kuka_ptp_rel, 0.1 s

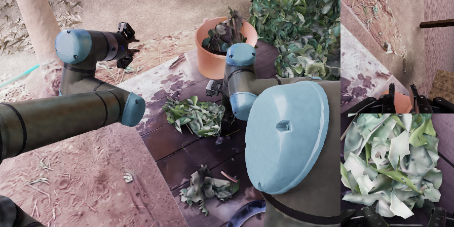R joints 100 -64 109 -135 -90 116, 528 -76 13, 0 0 -100, 96 -27 0, 69. L joints 71 -82 124 -183 -85 81, 634 252 239, 76 -16 -63, 64 -5 77, 27. Camera -11 -23 833, 55 16 -82, 17 -98 -8

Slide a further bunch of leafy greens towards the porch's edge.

R: PTP_REL {A1 1.23, A2 1.49, A3 -2.56, A4 1.05, A5 -0.01, A6 -0.77}
R: GRIP(69.6)
L: PTP_REL {A1 2.42, A2 2.64, A3 3.29, A4 -9.26, A5 -2.25, A6 1.75}
L: GRIP(26.2)
